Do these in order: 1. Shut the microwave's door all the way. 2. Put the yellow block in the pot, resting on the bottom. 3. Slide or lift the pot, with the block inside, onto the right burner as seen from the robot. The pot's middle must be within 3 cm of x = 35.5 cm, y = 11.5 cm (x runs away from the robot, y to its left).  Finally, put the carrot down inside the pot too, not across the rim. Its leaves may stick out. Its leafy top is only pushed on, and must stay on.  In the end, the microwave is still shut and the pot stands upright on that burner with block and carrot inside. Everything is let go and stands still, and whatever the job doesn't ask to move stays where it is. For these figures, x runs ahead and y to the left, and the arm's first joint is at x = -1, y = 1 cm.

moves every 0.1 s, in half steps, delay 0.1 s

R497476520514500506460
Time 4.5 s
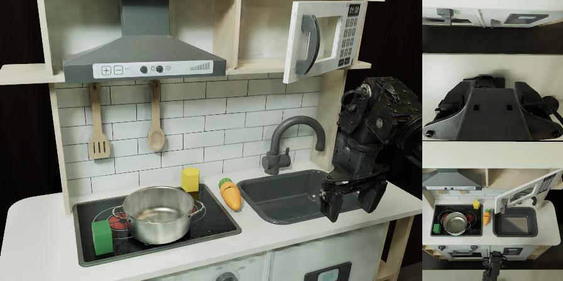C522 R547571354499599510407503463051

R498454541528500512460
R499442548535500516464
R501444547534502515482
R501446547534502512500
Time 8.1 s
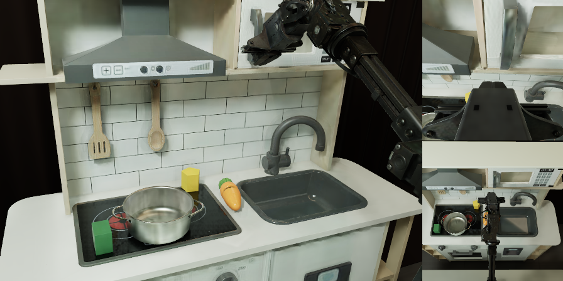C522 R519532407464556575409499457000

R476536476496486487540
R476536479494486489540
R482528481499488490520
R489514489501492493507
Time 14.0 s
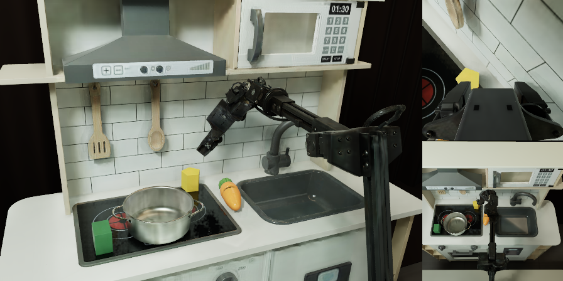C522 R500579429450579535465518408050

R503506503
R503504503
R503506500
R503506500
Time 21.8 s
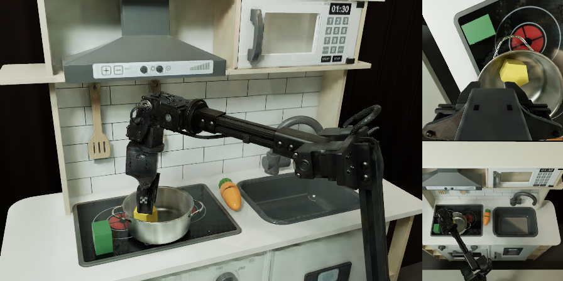C522 R478584377491600499498499400027

R507500482502508490500
R507498482502508490500
R507500482500508492500
R509498483500508492500
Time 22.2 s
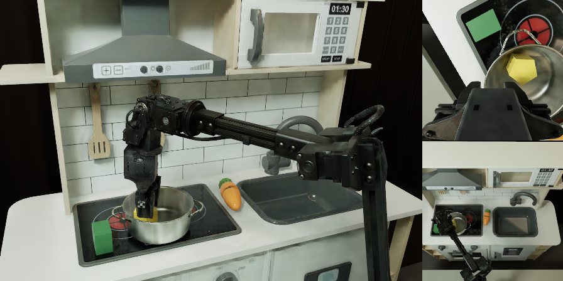C522 R478584373496600500492500400027

R509500486500506492500
R504500493500504494500
R504500496
R504500499
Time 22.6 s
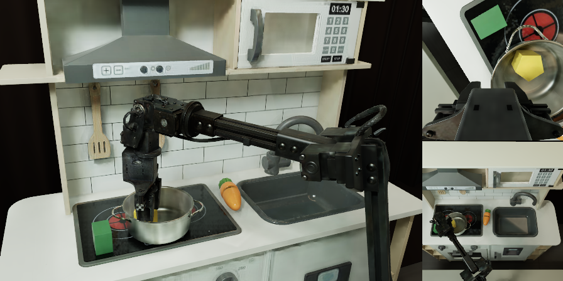C522 R479584372498600500491500400027

R504500499
R504500499
R504500499
R504500499
hold
R504500499
R504500499
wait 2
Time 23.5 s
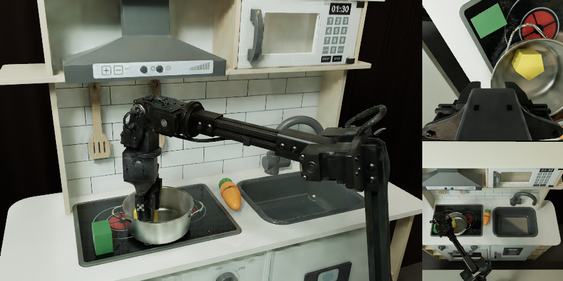C522 R479584372499600500490500400027

R499516501500502500500
R499534504501502501500
R499542504
R500540503
R499524504500500500474
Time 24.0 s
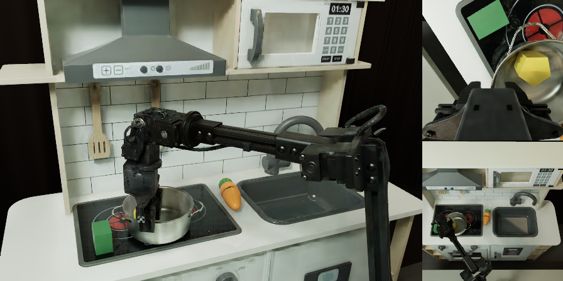C522 R479591372499600500490500401027

R497510503500500500474
R497506503500500500488
R499504501500500500495
R507502524500518500495
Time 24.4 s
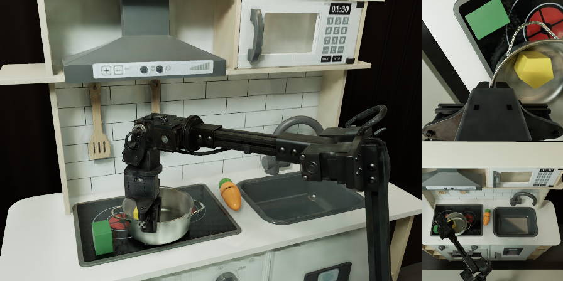C522 R479591372499600500490500401007

R516502548499534499495
R522506557499542499495
R529512564496546496495
R528512560496546496495
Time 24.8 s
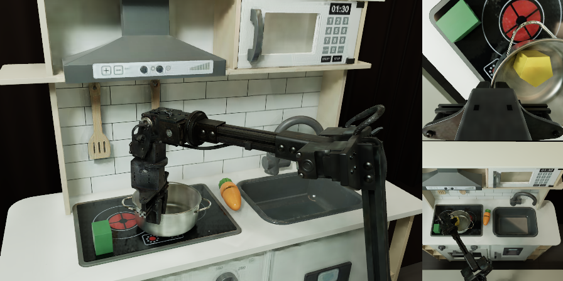C522 R482590379498600501467500406006

R525514557497544497495
R518512536497526497517
R511514517496510496517
R506510509497504497512
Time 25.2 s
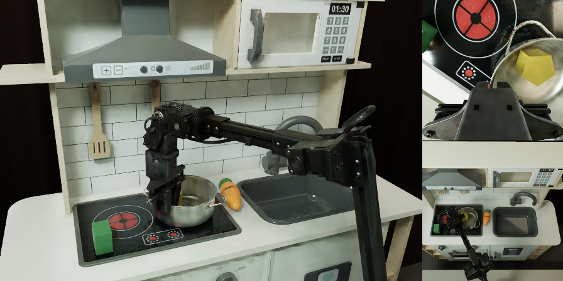C522 R485592386499600500450500413020

R501504504
R508472506497508503500
R514440509497514508500
R531450523497526514530
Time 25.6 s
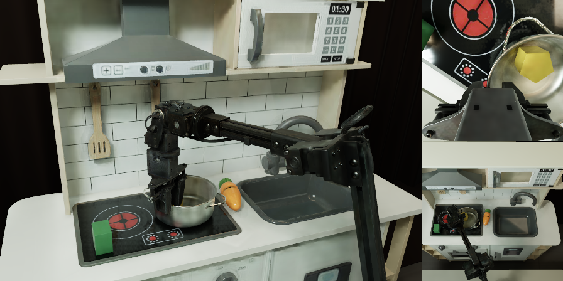C522 R486588387500600499448499415021

R546472530494536517530
R556486540497540517517
R557496544498540518500
R556502543497540517500
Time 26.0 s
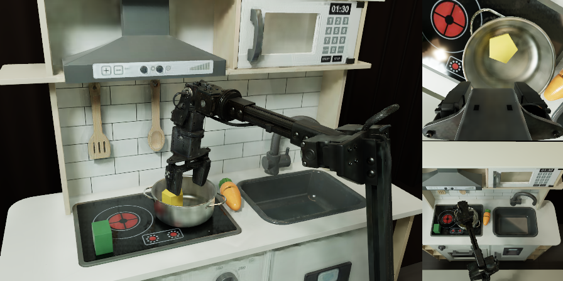C522 R494584393488599498429490430050

R559502543496542516500
R559504543496542516500
R559504543497542517500
R539502529498526510500
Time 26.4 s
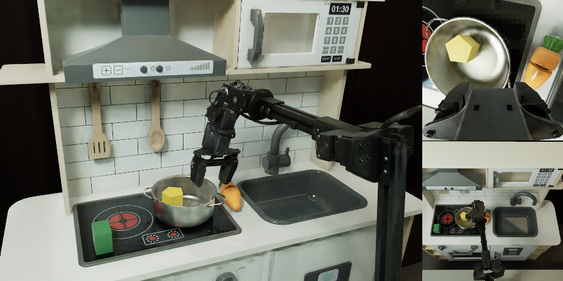C522 R503584399479598499416481449050

R535500524498522510500
R534502526498524513500
R535502527498526510500
R527502519499518507500
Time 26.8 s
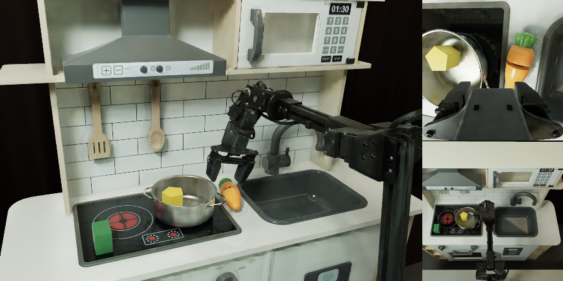C522 R511585405473596501410475464050

R520502514500514506500
R520502514500516506500
R518500516499514507500
R515502513499512507500
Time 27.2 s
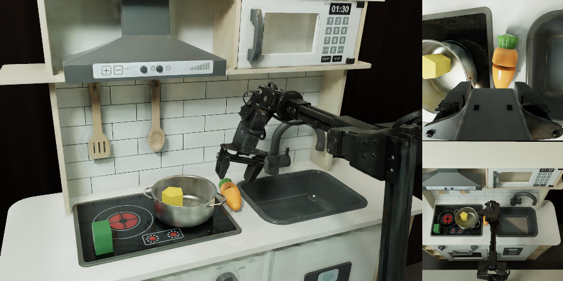C522 R514585407470595502408472471050

R515502513500512506500
R514504514499512504500
R515504513499512504500
R511504511500510506500
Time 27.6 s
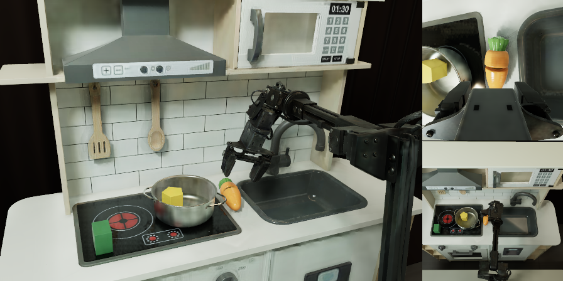C522 R516585408468595503408470477050

R507502510501508504500
R503504506
R501504504
R501504504
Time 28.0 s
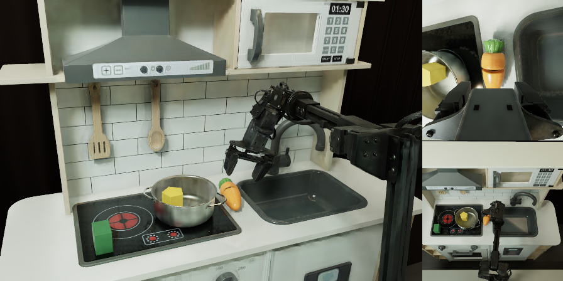C522 R517585409467594504407469478050

R503504503
R503504503
R501504504
R501502504
R501502504
R503502506
R503502506
R501502504
hold
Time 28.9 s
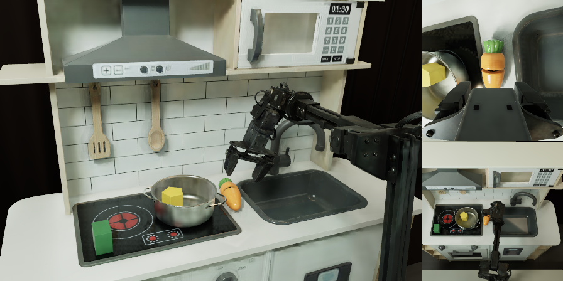C522 R517586409467594505407469479050

hold
hold
R489524500497500500500
R476546498497498500500
R473552495497496500500
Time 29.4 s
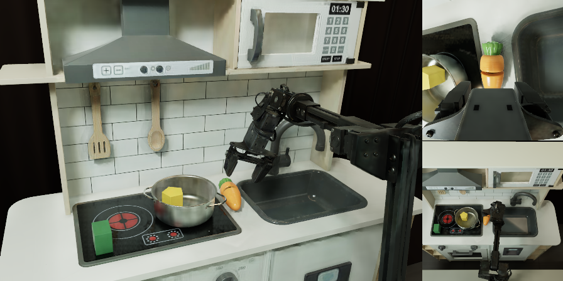C522 R517587410467594506407468480050

R476552495496494499500
R476548495496494499500
R479544496
R486528497497496500473
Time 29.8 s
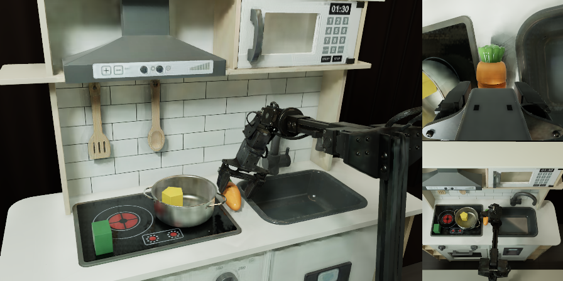C522 R513597410467594505407468481050

R490514496497496500473
R493506496500496500485
R494506497500496500489
R496458499501496499489
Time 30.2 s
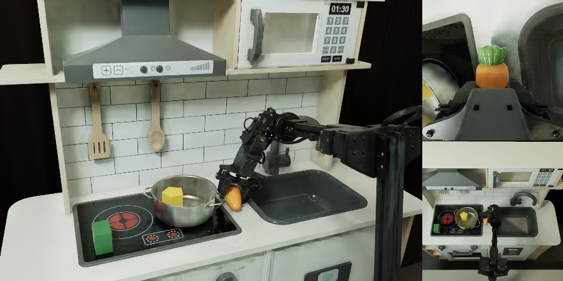C522 R512598410467594504407468481036

R496412496504496499489
R492402494
R490402493506498497490
R492442494
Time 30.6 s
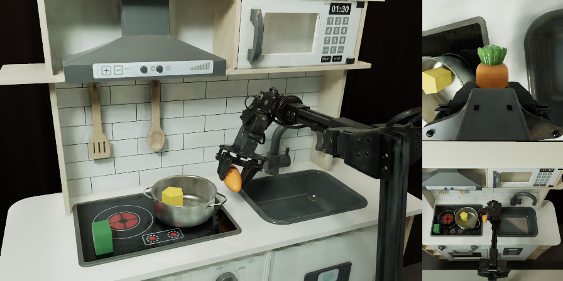C522 R512586409466594503407467481036

R494480497
R497496494
R499496496
R497496497
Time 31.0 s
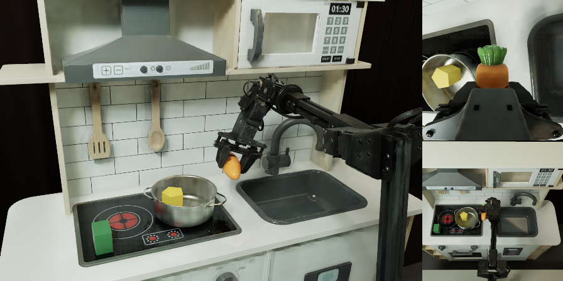C522 R511581409467594504407468480036

R497496497
R500496497
R500496497
R497498497
R499496499
R499496499
R499496499
R499496499
R500496497
R485500487501512496490
R471504478504528493490
R459498473509528494490
R456494470509526494490
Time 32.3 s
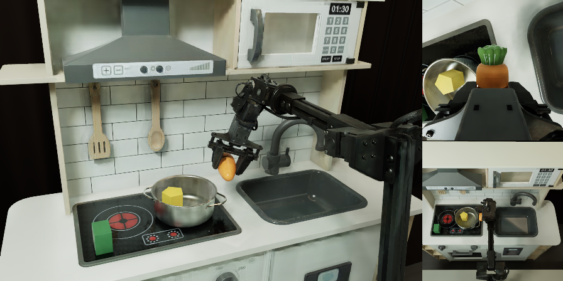C522 R508582407472595509404472494036

R458494471507528493490
R458496471507528493490
R456498473507526493490
R456496470507524493490
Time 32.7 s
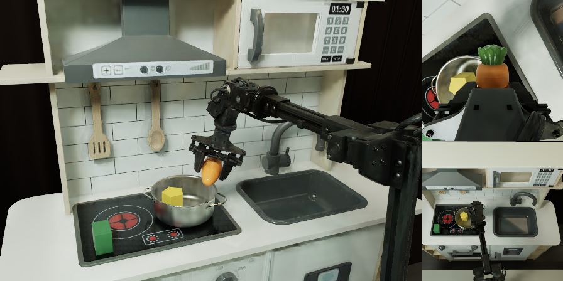C522 R499581401482597519405479521036

R458504471506526492490
R455510471504526490490
R465536478501512493490
R476560484
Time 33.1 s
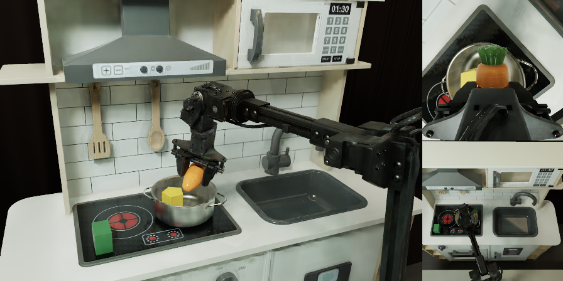C522 R492582396490596525409482537036

R490558493
R497548497
R497524500500498497514
R499512499500498497508
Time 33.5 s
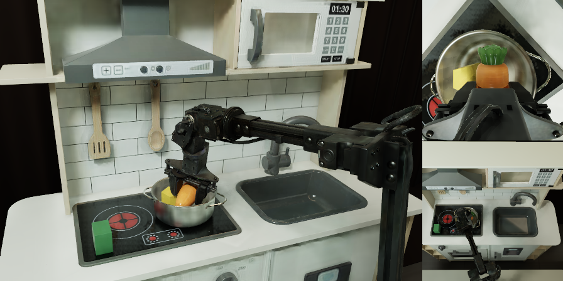C522 R491590395491597524409482537037

R497508500
R497508500
R503464494501498501500
R506418489
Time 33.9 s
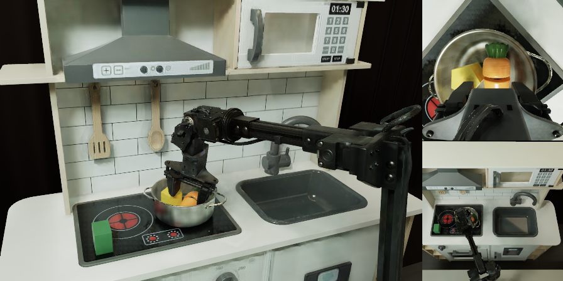C522 R492591395493597523409484537044

R540412495500498506500
R569414502500498511500
R581436502497498508508
R572454508500502506508
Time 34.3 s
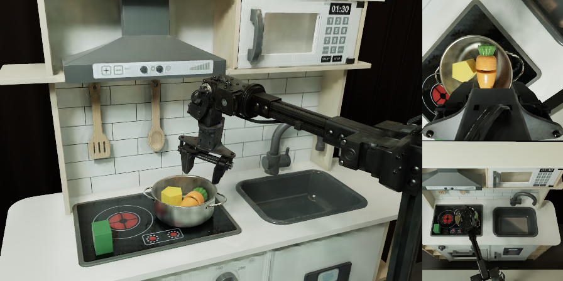C522 R502575394489597522408482535046

R557466503500500506505
R545476501
R554470501499500504500
R565460501497498506500
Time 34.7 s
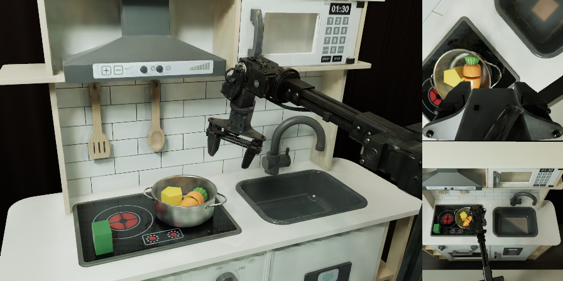C522 R511569394487597521408480534050

R544472502
R518488504
R503496500
hold
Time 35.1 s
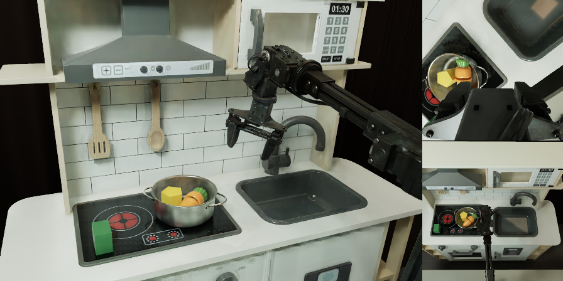C522 R517566395486597521409479535050

hold
hold
hold
hold
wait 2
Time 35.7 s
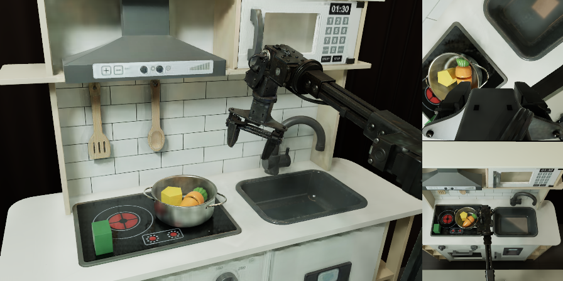C522 R517566395485597520409479535050

hold
hold
hold
hold
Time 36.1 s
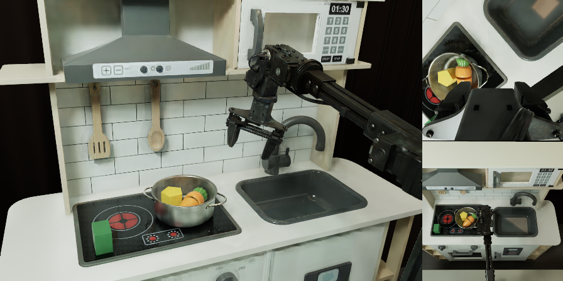C522 R517566395485597520409479534050

hold
hold
hold
hold
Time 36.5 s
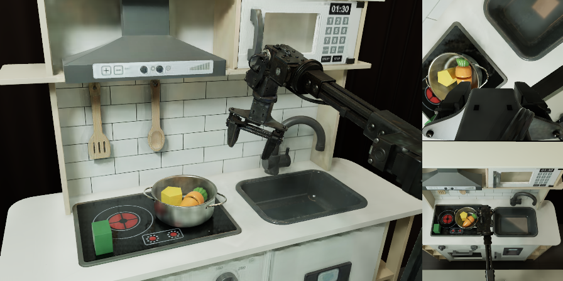C522 R517566395485597520409479534050

hold
hold
hold
hold
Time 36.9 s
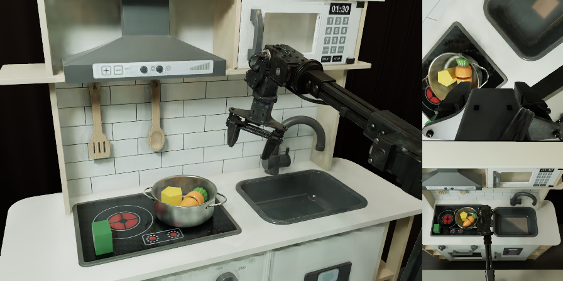C522 R517566395485597520409479534050

done
